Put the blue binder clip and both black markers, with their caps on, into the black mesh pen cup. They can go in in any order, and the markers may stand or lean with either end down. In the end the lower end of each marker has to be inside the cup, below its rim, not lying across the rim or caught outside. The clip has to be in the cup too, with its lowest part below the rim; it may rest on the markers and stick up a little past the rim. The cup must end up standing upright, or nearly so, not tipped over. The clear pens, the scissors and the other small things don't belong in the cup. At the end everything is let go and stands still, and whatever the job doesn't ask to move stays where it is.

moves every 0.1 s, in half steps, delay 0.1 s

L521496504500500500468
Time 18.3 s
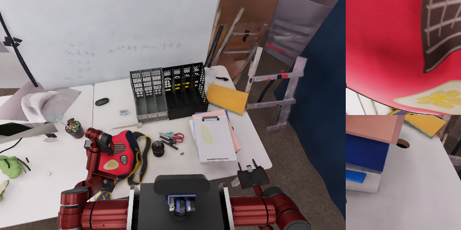C557 R614789352498535594594470514077e617758218 L395791366498600500600502502078e394769320

L542490508500502500468
L577484514503506498485
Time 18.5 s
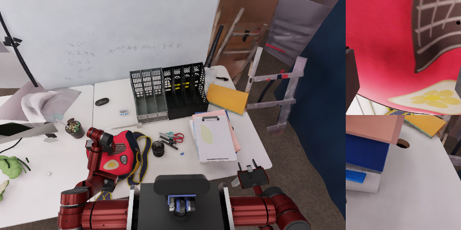C557 R614789352498535594594470514077e617758218 L397790367498600500600502502055e396768321

L600480518503508498500
L614482520505516496500
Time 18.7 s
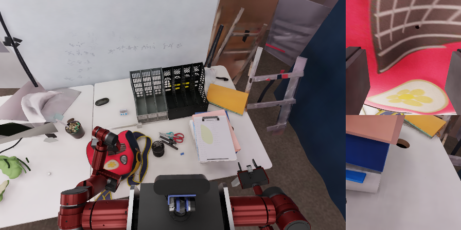C557 R614789352498535594594470514077e617758218 L406788368498600501600502500047e401768323

L621486523508520494500
L621492523511528491500
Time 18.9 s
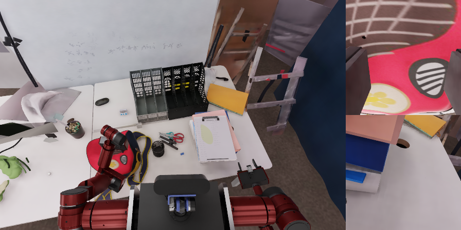C557 R614789352498535594594470514077e617758218 L419787371500600503600500493046e408766325

L622496520513534490500
L620502518513536490500
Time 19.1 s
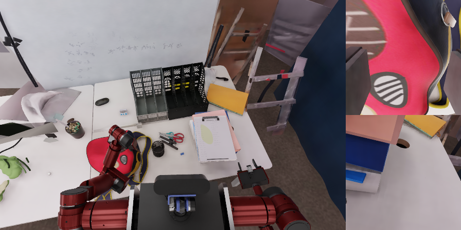C557 R614789352498535594594470514077e617758218 L432786373504600508598498482046e414765326

L619502519514540489500
L617502518514540489500
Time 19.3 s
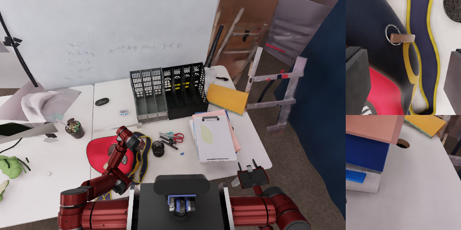C557 R614789352498535594594470514077e617758218 L446786376509599512594495467046e418765326

L619502519513538490500
L619506517513538490500
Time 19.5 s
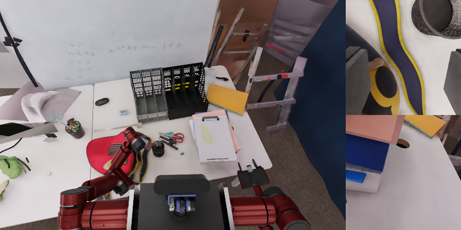C557 R614789352498535594594470514077e617758218 L459787378516597516588493453046e421764326

L619508517514538489500
L615522515514540489500
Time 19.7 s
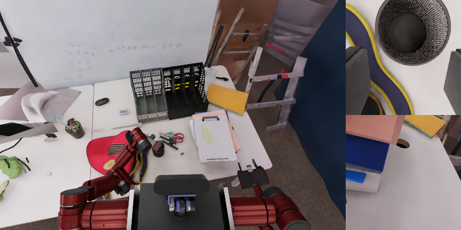C557 R614789352498535594594470514077e617758218 L472788380523596518580493440046e424763327

L611532510515540491500
L605550502514538492500
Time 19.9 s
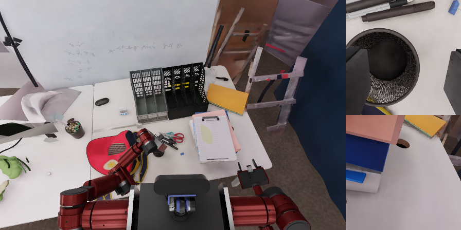C557 R614789352498535594594470514077e617758218 L485790382530593520569493428046e426762327

L599564497513538490500
L585572492511536491500
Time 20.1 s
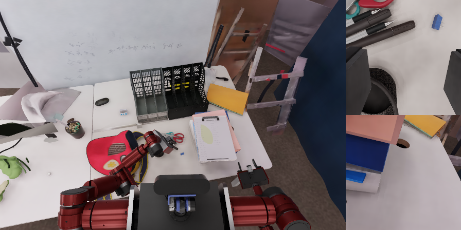C557 R614789352498535594594470514077e617758218 L497796382537591521557495418046e428762326

L574576491511532491500
L552558492508522494500
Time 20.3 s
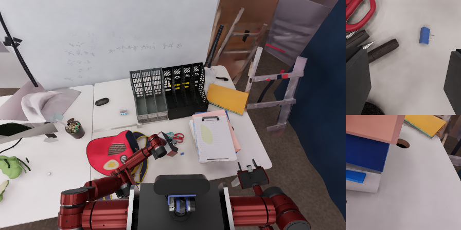C557 R614789352498535594594470514077e617758218 L506804382543588519545498411046e429763325

L532540493504514499500
L518518497502508499500
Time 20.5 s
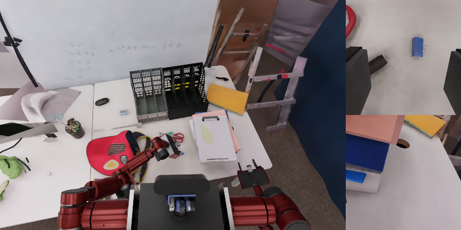C557 R614789352498535594594470514077e617758218 L511810381546587519539499408046e430763324

L503504498
hold
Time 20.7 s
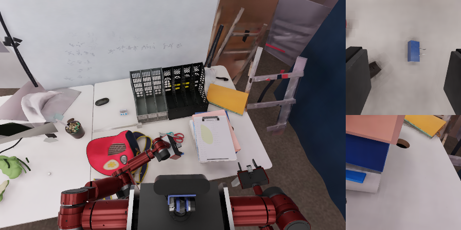C557 R614789352498535594594470514077e617758218 L513811381546587518537499407046e431763324

hold
hold
L514520502499500506475
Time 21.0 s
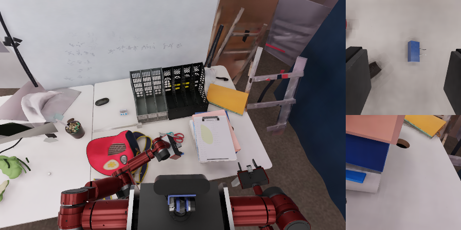C557 R614789352498535594594470514077e617758218 L513811381547587518537499407046e431763324

L527540502497500510475
L530540500496500511492
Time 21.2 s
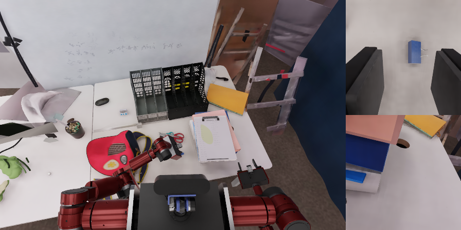C557 R614789352498535594594470514077e617758218 L514815381544588517537500407026e433761324

L528540501496500511500
L518520501
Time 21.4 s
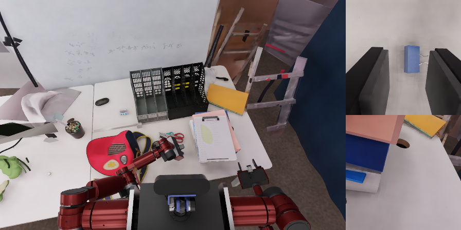C557 R614789352498535594594470514077e617758218 L517820381540590516537500407022e438758325

L507500499
hold
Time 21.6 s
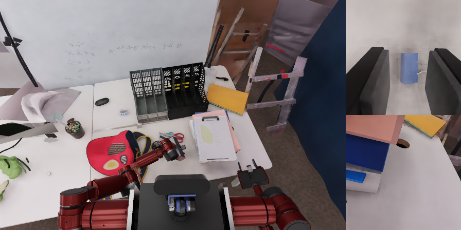C557 R614789352498535594594470514077e617758218 L519821381539591515537500407022e440755325

hold
hold
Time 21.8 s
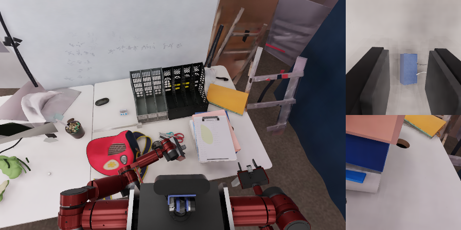C557 R614789352498535594594470514077e617758218 L519821381539591515537500407022e441755325

L506514505
L513528507
L510522503
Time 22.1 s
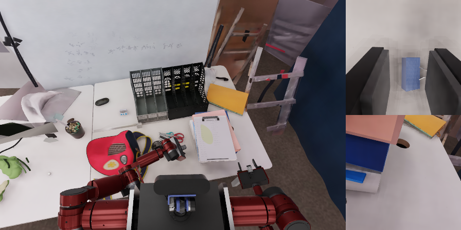C557 R614789352498535594594470514077e617758218 L520824382539591515537500407022e442754326

L504514499
L500508500
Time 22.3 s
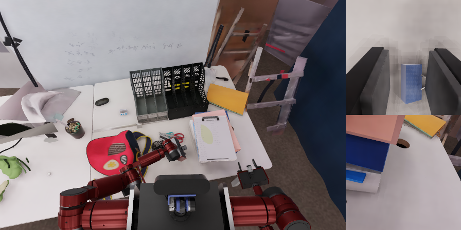C557 R614789352498535594594470514077e617758218 L521826382539591515537500407022e443752326

hold
L500500500500500500485
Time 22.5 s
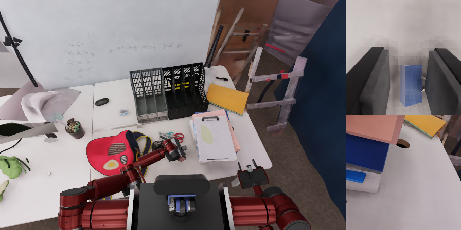C557 R614789352498535594594470514077e617758218 L521826382539591515537500407022e444752326

L500502500500500500485
hold
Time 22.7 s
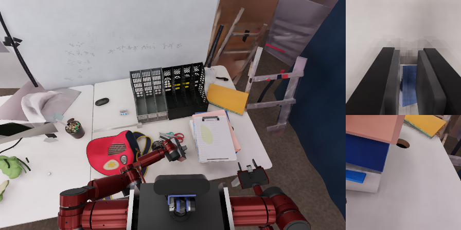C557 R614789352498535594594470514077e617758218 L521826382539591515537500407009e444752326

hold
hold
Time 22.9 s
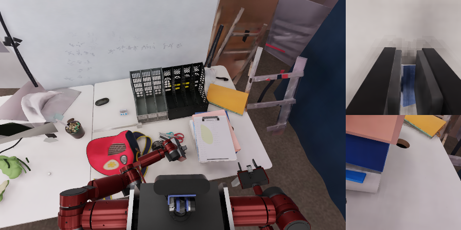C557 R614789352498535594594470514077e617758218 L521826382539591515537500407008e443752326

hold
L495500491
L491500485
L485504474
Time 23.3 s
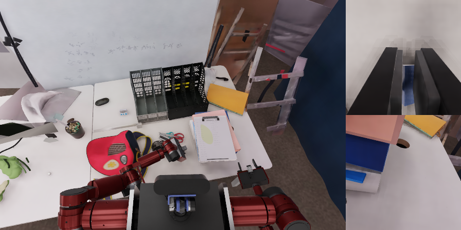C557 R614789352498535594594470514077e617758218 L520826381539591515536500407006e442754325

L479504466498496501500
L476506463498494504500
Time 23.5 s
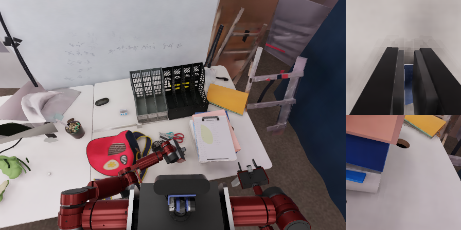C557 R614789352498535594594470514077e617758218 L519826378539591516537500407005e440759323

L478506462496492505500
L478506462495490506500
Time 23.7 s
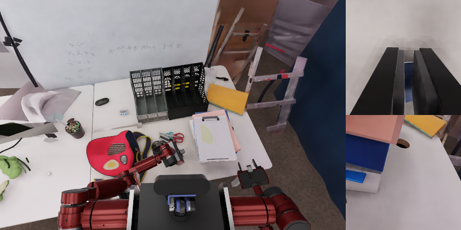C557 R614789352498535594594470514077e617758218 L516826374537592516540500408005e438763320

L479506463495490506500
L479506463496490508500e508524461
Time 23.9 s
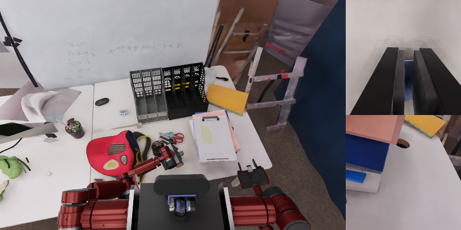C557 R614789352498535594594470514077e617758218 L514826371534593516543500410005e437765318

L478506462495490509500e513524457
L481506456492488506500
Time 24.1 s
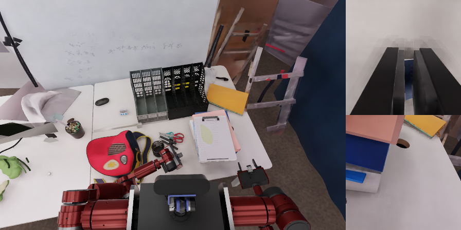C557 R614789352498535594594470514077e617758218 L511826367529594516547501412005e437768314

L479504460495488506500
L479506463496490508500
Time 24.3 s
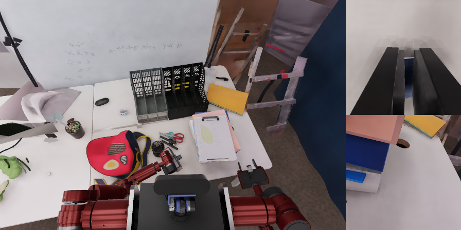C557 R614789352498535594594470514077e617758218 L509826363526595516551500414005e438770311

L481506466495490506500
L490504480495496504509
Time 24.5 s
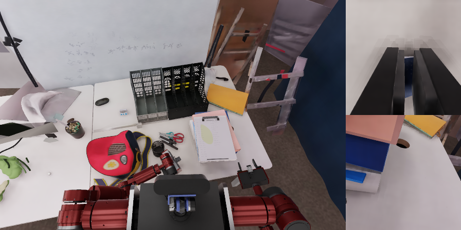C557 R614789352498535594594470514077e617758218 L507826359523596515554500416005e438771308

L497504492498500501509e510502487
Le509502488
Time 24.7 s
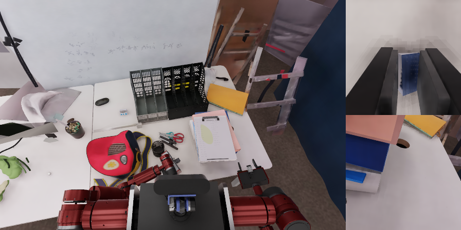C557 R614789352498535594594470514077e617758218 L506827358522597514555500416013e438772307

L502500496
hold
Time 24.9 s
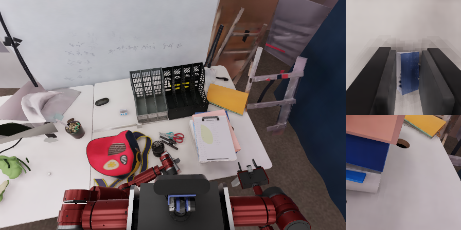C557 R614789352498535594594470514077e617758218 L506827358522597514555500417014e439772306

hold
L500480500501504502524
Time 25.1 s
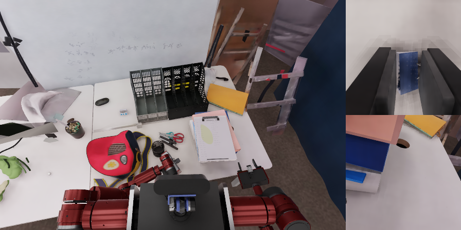C557 R614789352498535594594470514077e617758218 L506827358522597514555500416014e439772306

L500460500500508503524
L501462502500522503508
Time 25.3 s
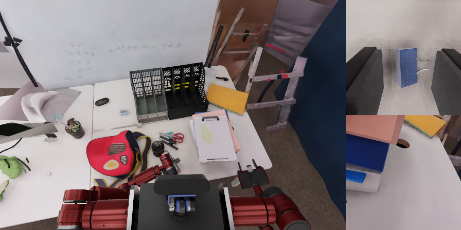C557 R614789352498535594594470514077e617758218 L505824357521597514553500415034e439772307

L500470500502536506500
L497482500503544508500
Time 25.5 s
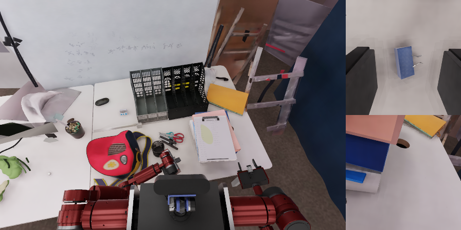C557 R614789352498535594594470514077e617758218 L506821357521597511543501410038e439770309

L500490500503550508500
L497492500503556510500e509480521
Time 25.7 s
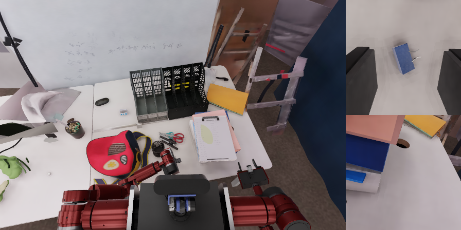C557 R614789352498535594594470514077e617758218 L506819356520598508526503403038e439768312

L496494501504558512500e512478519
L499496498503558510500
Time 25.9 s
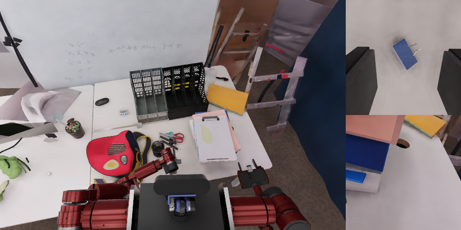C557 R614789352498535594594470514077e617758218 L505819356517598505503505400038e440766315

L496496498503560510500
L496498501503560510500
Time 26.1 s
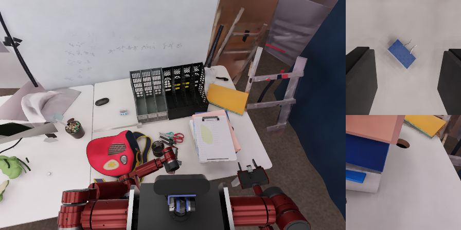C557 R614789352498535594594470514077e617758218 L505818356514599502479505402038e440763318

L496498501504558512500
L497498500504554512500e522482503
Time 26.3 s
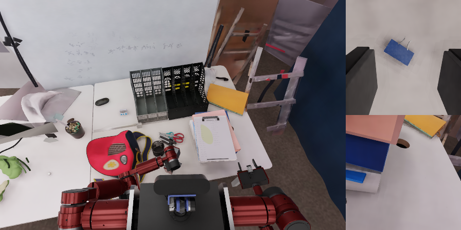C557 R614789352498535594594470514077e617758218 L504819355510599500457505410038e441761320

L499500498503552510500e525486496
L502504493501542507500
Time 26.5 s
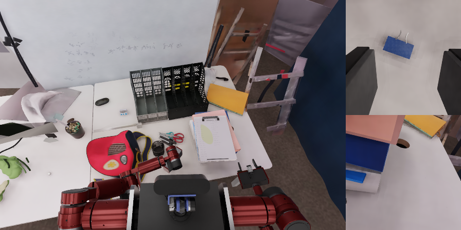C557 R614789352498535594594470514077e617758218 L504819356505600500439504421038e443759321

L499504498501536507500
L498514501502532506500
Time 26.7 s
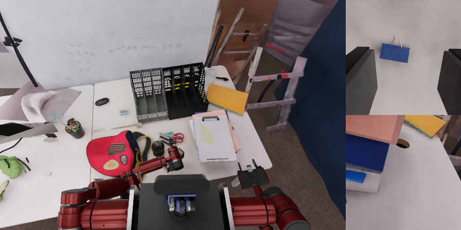C557 R614789352498535594594470514077e617758218 L504819355502600499425501434038e444757322

L501524502501528504500e516500485
L499516498500516503500e515504483
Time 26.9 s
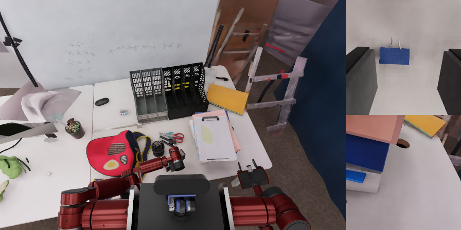C557 R614789352498535594594470514077e617758218 L504821355500600501419501441038e445756322

L504504492
hold
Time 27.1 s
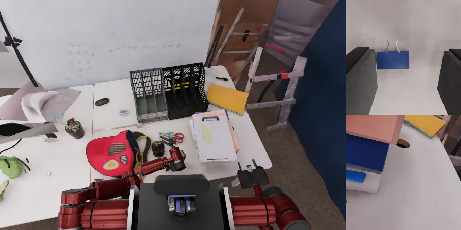C557 R614789352498535594594470514077e617758218 L504822355500600500417500444038e446757320

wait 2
L505506506491494495500
L509512511483488488500
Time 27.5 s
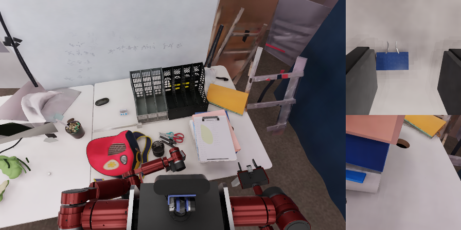C557 R614789352498535594594470514077e617758218 L504823355501600498417500444038e446757320

L507510512485488487500
L506512511484488489500
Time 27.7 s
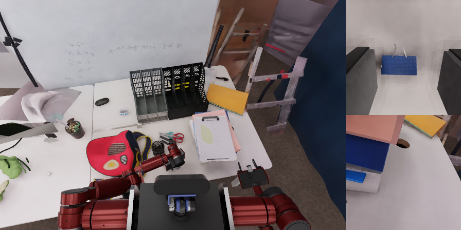C557 R614789352498535594594470514077e617758218 L505824356506599492420500440038e446755322

L503514508491492495500
L502512503
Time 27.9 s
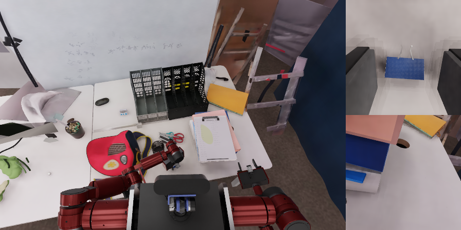C557 R614789352498535594594470514077e617758218 L505826357510599487423500437038e446753323

L500508500
hold
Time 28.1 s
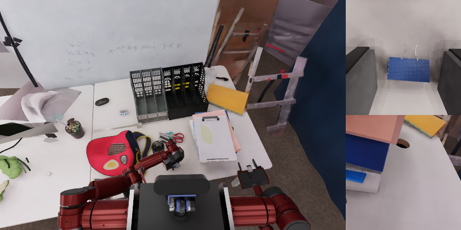C557 R614789352498535594594470514077e617758218 L506827357510599487423500436038e446753323

L500500500499500498478
L500500500499500498478
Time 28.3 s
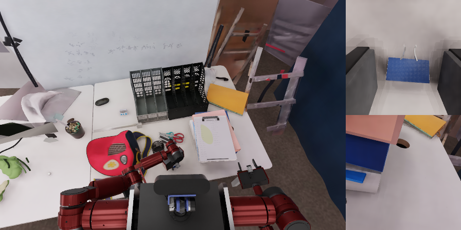C557 R614789352498535594594470514077e617758218 L506827357511599487423500436031e446753323

L501500502500500500493
L501500502500500500493
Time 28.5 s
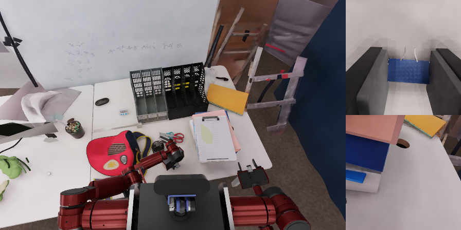C557 R614789352498535594594470514077e617758218 L506827357511599487423500436024e446753323

L500500500500500500493
hold
